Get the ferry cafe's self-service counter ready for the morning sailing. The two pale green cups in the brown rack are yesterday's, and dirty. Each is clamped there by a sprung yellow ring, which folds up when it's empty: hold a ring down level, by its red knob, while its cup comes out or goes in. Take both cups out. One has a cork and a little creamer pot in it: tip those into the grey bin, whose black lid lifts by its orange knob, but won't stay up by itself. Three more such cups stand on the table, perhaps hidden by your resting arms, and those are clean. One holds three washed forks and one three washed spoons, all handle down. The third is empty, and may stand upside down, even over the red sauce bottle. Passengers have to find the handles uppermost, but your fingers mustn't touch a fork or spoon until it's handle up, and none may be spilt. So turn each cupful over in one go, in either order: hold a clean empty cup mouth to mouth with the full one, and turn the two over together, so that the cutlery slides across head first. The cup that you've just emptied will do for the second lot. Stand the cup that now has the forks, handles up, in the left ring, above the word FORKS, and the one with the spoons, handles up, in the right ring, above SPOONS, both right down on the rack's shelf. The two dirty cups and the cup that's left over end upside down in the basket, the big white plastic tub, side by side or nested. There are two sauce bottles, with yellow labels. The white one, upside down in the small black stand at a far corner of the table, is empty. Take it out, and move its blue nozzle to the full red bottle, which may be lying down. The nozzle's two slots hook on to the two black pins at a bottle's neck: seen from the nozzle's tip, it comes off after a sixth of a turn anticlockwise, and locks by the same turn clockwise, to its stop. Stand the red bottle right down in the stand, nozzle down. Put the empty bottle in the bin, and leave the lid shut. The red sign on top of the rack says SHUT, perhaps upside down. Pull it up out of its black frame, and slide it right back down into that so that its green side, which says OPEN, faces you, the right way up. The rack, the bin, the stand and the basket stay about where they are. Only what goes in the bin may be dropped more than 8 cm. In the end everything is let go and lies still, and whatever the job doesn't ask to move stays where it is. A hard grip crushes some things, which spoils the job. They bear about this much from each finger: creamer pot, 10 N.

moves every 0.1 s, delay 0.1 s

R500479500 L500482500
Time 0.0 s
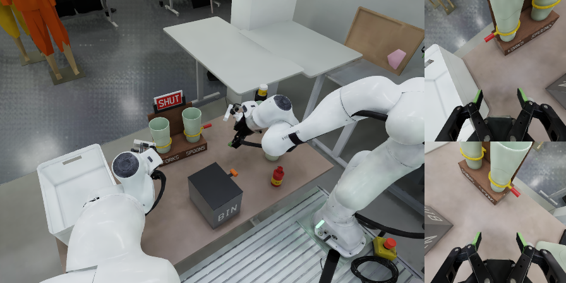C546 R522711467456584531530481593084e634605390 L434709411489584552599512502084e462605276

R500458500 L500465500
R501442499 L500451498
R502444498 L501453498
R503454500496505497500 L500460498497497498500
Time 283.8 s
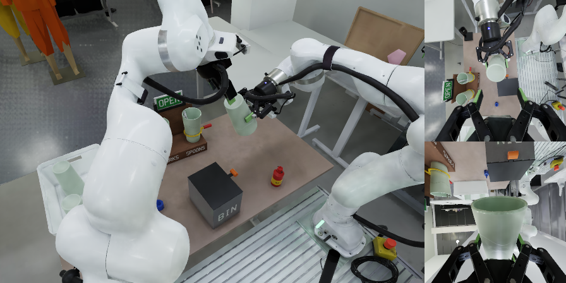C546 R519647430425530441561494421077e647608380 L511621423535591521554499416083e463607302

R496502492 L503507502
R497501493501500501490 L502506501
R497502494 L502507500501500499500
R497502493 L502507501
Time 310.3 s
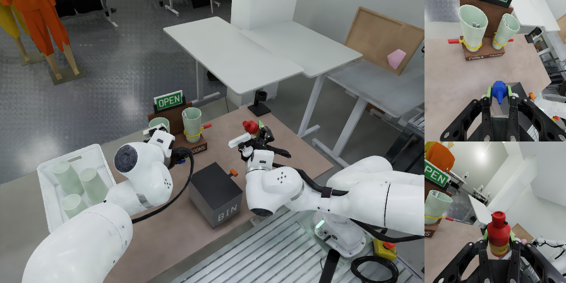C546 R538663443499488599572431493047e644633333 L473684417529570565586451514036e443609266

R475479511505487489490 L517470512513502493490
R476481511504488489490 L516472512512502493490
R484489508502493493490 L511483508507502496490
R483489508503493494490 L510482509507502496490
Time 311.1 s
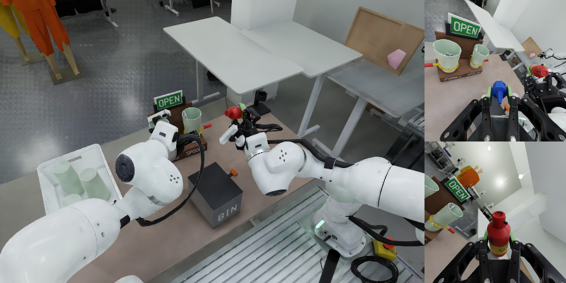C546 R522652449469481593554416501047e640631335 L484664424541545579578438495036e426614272

R481493509503491494490 L511478508508503495490
R482495512503492494490 L511485508507502496490
R481494506504491494490 L510482508507502496490
R481494508504491495490 L512478509508502495490
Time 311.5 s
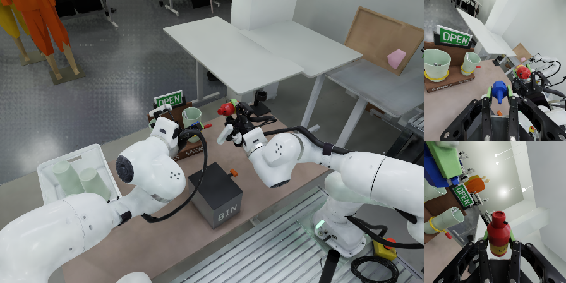C546 R513649452453478586543409500047e636629337 L489653428547531582573433483036e417618279

R489497507501496497490 L505491506504501497490
R490498503502496498490 L503493504503501498490
R491498501502495497490 L504491504503502498490
R490498504502495498490 L506490505504502497490
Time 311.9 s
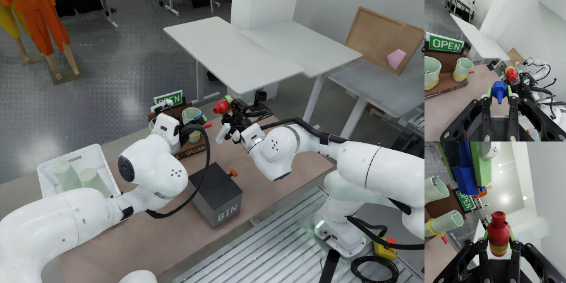C546 R509648454446478581537407499047e633626340 L491648430550524583569431478036e411622284

R492498506501497498490 L505494505503501498490
R492499503501497499490 L504496503502501499490
R493498501501497499490 L503495503502501499490
R494498502501497499490 L503495503502501499490
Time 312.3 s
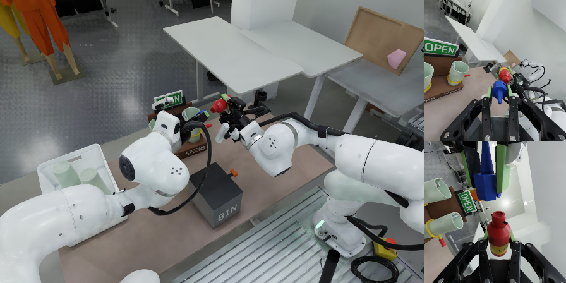C546 R506647456442478578534406498047e631623343 L493645431552520583567431474036e408624288

R494498503501497499490 L503495504502501498490
R494499503 L503497503
R496499502 L501499502
R498500501
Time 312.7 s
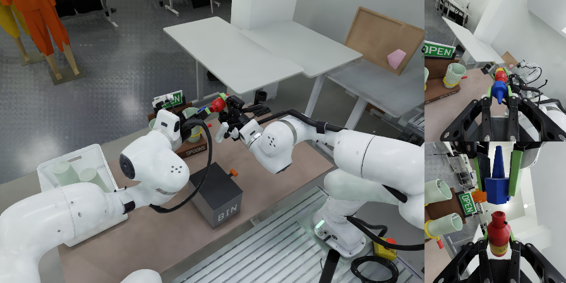C546 R505647457440478577532405498047e631622344 L494643432553517583566430472036e407626290

hold
hold
hold
hold
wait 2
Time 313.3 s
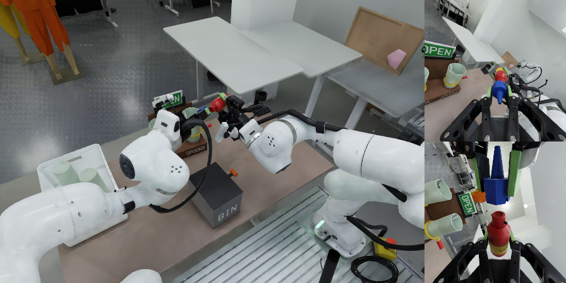C546 R505647457440478577533406498047e631622345 L494644432553517583566430472036e407626290

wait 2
L505501503502500501490
L510502506502501502490
L512502510
L508501512
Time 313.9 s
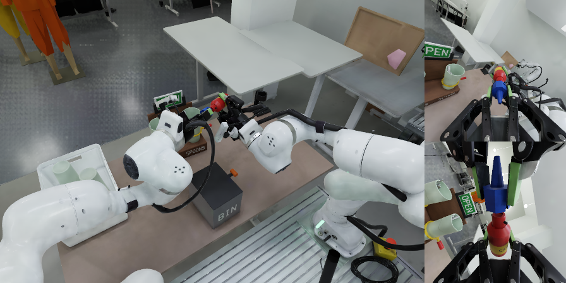C546 R505647457440478577533406498047e631622345 L497644433554517583567432471036e407626293

L503500508
L504501506
L503501506
L504501508
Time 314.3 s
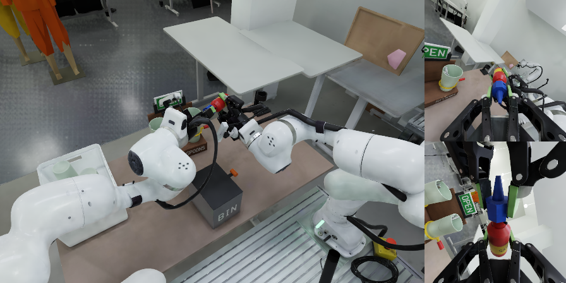C546 R505647457440478577533406499047e631622345 L499645437554517583567432470036e408626298

L503501506
L502500505
L503501505
L504501507
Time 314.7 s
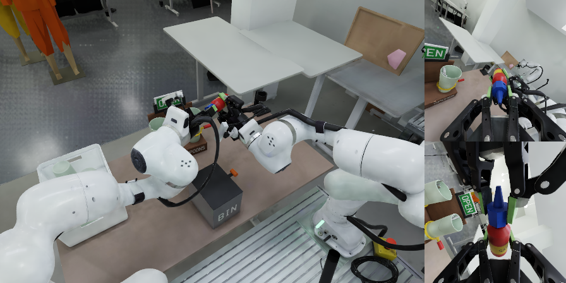C546 R505647457440478577533406498047e630621345 L500645439554517583567432470036e409626301

L503501506
L501500503
R499499497
R499499497
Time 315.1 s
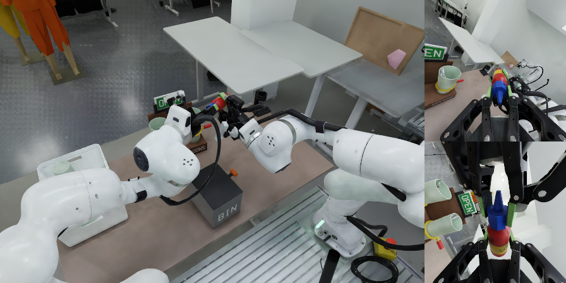C546 R505647457440478577533406498047e630621345 L501645440554517583567432470036e410625302

R499499497
R499499497
R499499497
R499499497
R499499497
R499499497
R499499497
R499499497
R499499497
R499499497
R499499497 L500500501504501507490
R499499497 L500500501509503513490
R499500497 L500501501509503514490
R499500497 L500501501509503514490
R499500497 L500501501509503514490
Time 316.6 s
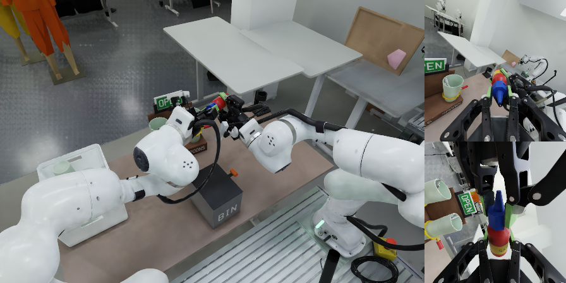C546 R505647457440478577533406498047e630621345 L501645440554516583576449460036e410625302

R499500497 L500501501509503514490
R499500497 L500501501509503514490
R498500497 L500501501508503514490
R498500497 L500501501508503514490
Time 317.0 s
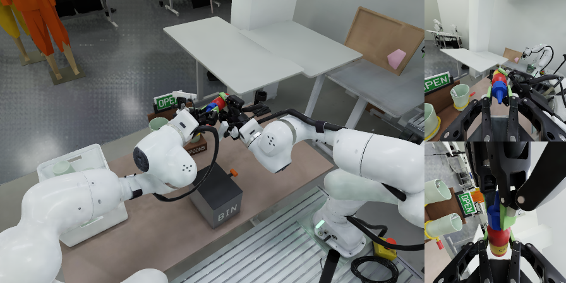C546 R505647457440478577533406498047e630621345 L501645440554516583583473451036e411624301

R498500497 L500501501509503515490
R499500497 L500500501509503515490
R499500497 L500500501509503514490
R499500497 L500500501509503514490
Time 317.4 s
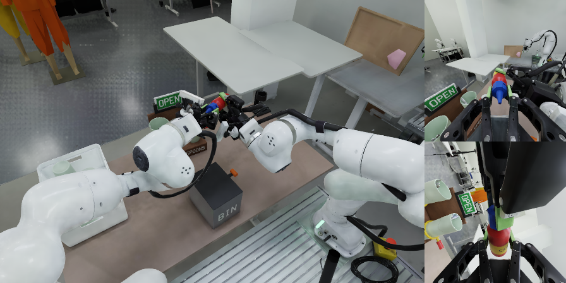C546 R505647457440478577533406498047e630621345 L501645440554516583583502445036e413622300

R499500497 L500501501509503514490
R499500497 L500501501509503514490
R498500497 L500500500509503514490
R498499497 L501500500509503514490
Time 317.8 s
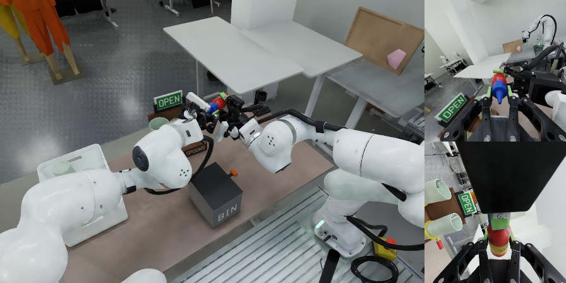C546 R505647457440478577533406498047e630621345 L501645440555516582579524443036e414622300

R499500498 L501501501509503515490
R499501498 L501502501505502509490
R499501498 L501501501501500503490
R499501498 Le504497499
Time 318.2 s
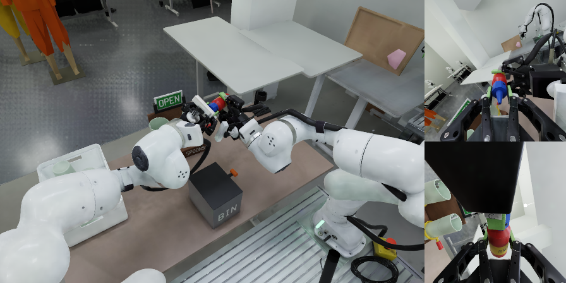C546 R505647457440477577534406498047e631621345 L501645440555516582573540444036e414621299

R499501498
R499500498
R499500498
R498500498
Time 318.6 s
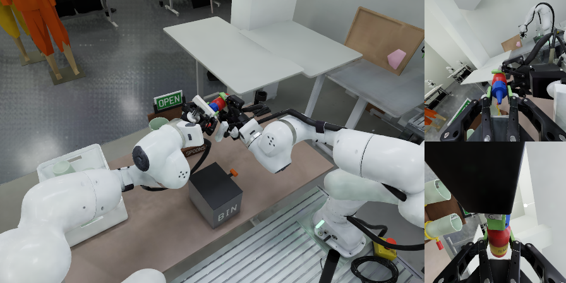C546 R505647457440477577534406498047e631621345 L501645440554516582573540444036e415621299

R498500498
R499500498
R499500498
R498500498
R499500498
R499500498
R499500498500499499525
R499500498500499499525
R499500498500499499525
R501501502500501500519
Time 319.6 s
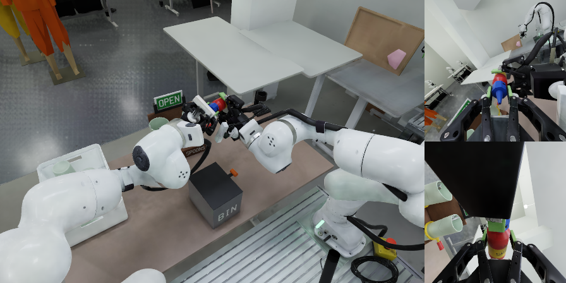C546 R504646455439477576533406499061e631621345 L501646440554517582572541444036e415620299

R503503505500501500511 L499498500
R501502501
hold
hold
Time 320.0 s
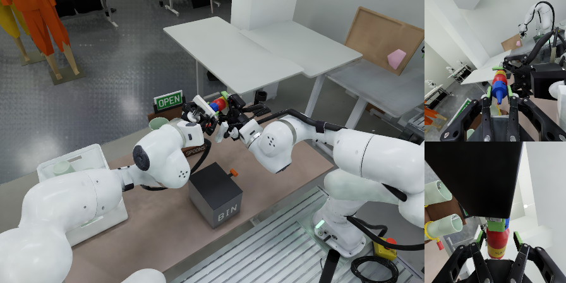C546 R505647457439478576533406498072e631622345 L501645440554517582572541444036e415620299

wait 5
R510503500
R520507500
R528509498
R528508496
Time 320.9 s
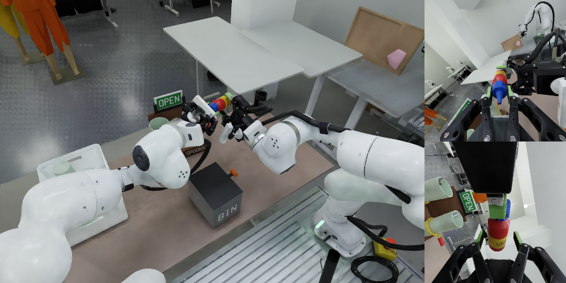C546 R510649457439477576533406498072e634623343 L501645440554517582572541444036e415621299

R524508497495501501500 L498501500493501495490
R520507496491501503500 L497501499487502491490
R510505491487501504500 L494499499484503490490
R505505487486501505500 L495499499484503490490
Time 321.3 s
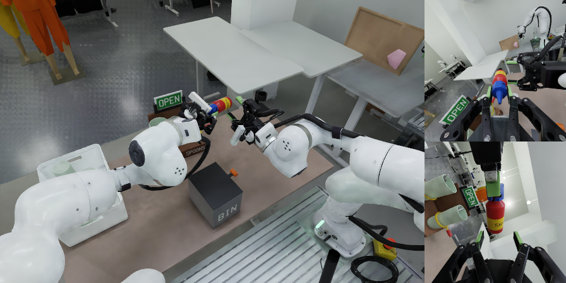C546 R519652455441482578536407507072e641627339 L500646440557522579574526439036e412622297

R499502485485501506500 L498501499485503490490
R498499486485501506500 L497500499485502490490
R497498488485500505500 L497501499484502490490
R497497488486499506500e509499503 L497500498484503490490
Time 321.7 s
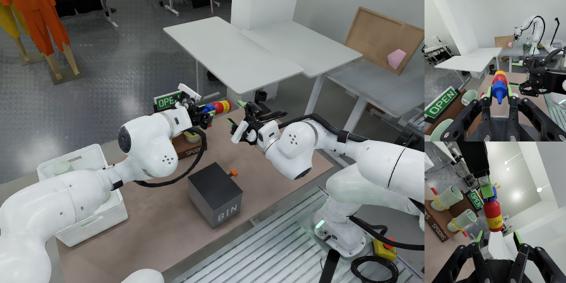C546 R519653449442495581545415527072e646629338 L498646439564530571574500433036e407626295

R497496489486498506500e510498505 L497499499485503489490
R498496488486498506500 L497500499485503489490
R498495490485497505500 L497501500485503489490
R498494490486497506500 L498500500484503489490
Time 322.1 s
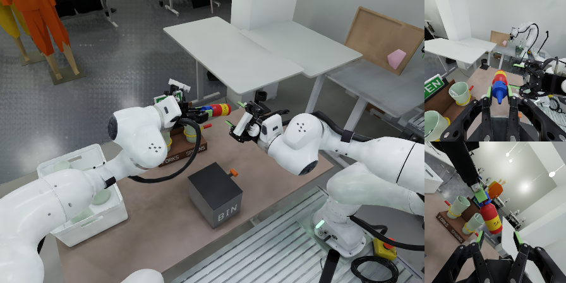C546 R518652444439508579552429548072e649628340 L496647438572535560569469435036e404629295

R499493491486496506500 L498499499484503489490
R499493492486496506500 L498500499485503490490
R500492492486496506500 L498499500485502490490
R500493493486496506500 L498500500485502489490
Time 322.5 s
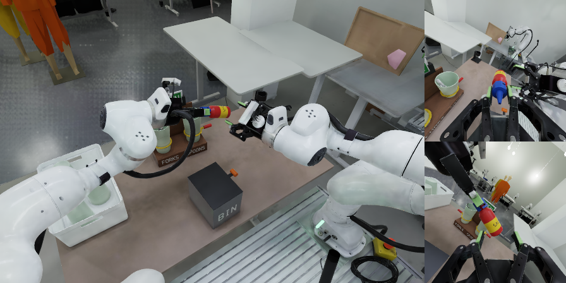C546 R517649441434517574555445562072e652627342 L495647437579536550562447442036e402631296

R501494493486495505500 L498499499485503489490
R501493494486494505500 L498499499485503489490
R501493495486494505500 L497499500484503489490
R501492495486495506500 L498498500484503489490
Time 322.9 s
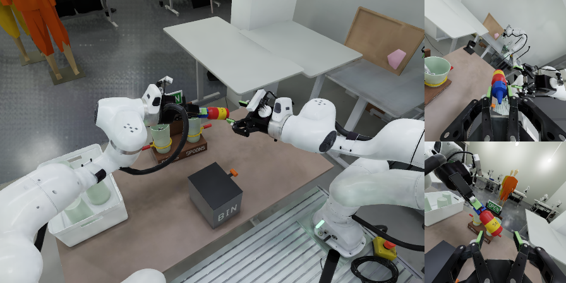C546 R518647439428526564555464576072e659624350 L493648437585533540550426455036e401633298

R502492497486495506500 L498499499485503489490
R503492497487494505500 L498499499485503488490
R503492498487493505500 L498499499485503488490
R502493498486494505500 L498498500485503489490
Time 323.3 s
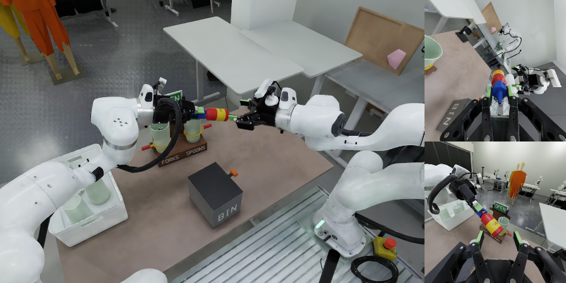C546 R519644437421531552551486585072e670621365 L491648436592527530535410473036e399636302

R502493499486494505500 L498498500485503489490
R502492499487493505500 L498498499485503489490
R504492500487493505500 L497498500485503489490
R505492500486493505500 L497498500485502489490
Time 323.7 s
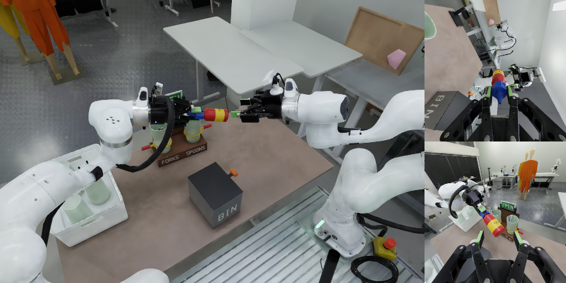C546 R519642437414534538543508590072e679621383 L489648435596518521519402494036e397639305

R504492500486493505500 L497497500485502489490
R503492500486493504500 L498498499485503489490
R503492502487493504500 L497498499485503488490
R504491502487493504500 L497498500485503488490
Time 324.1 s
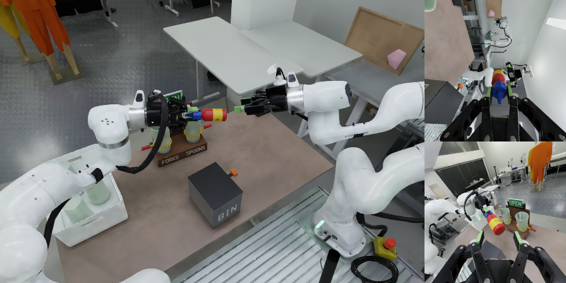C546 R521639436408535520532533589072e687628405 L487648434599505515502402520036e395643307

R501493504486493505500 L497498499485502489490
R499494504486493505500 L497497499485503489490
R496495504487493504500 L497497500485502489490
R496496502487492504500 L497499500485503488490
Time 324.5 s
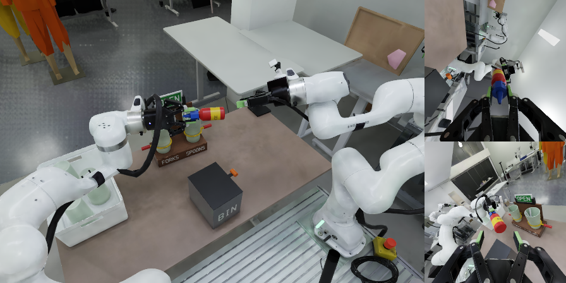C546 R520638437405531504520553582072e690637423 L486648434599492512488410542036e393648309

R496497501486492504500 L497498499485502489490
R496498501486492504500 L497498498485503489490
R494498502492496502500 L498498499489502492490
R493498502 L498498499494501494490
